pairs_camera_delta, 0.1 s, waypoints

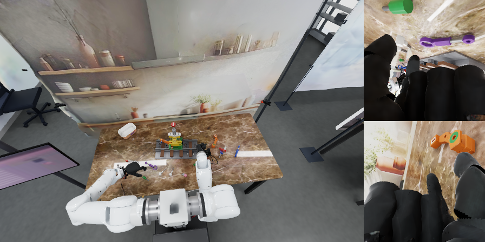R 224 224 1324, 70 9 71, 47 69 -55, 34, tips 4 -119 209, 13 -166 194, -24 -127 100, -12 -128 91, 9 -120 81. L -312 413 1197, 65 65 39, 48 -75 45, 30, tips -26 124 203, -14 157 195, -28 125 101, -16 123 93, 2 118 87. Camera 1262, -2 -62 -79

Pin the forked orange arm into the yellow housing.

R: position x=+4 y=-1 z=+5 rotation rx=+0.1 ry=-0.2 rz=+0.1 grip=+2 thumb thumb_x=+1 thumb_y=-1 thumb_z=+0 index index_x=+1 index_y=+1 index_z=-1 | L: position x=-3 y=+2 z=+1 rotation rx=-1.5 ry=+0.3 rz=-0.1 grip=+2 thumb thumb_x=+1 thumb_y=+0 thumb_z=+0 index index_x=+0 index_y=-1 index_z=+0
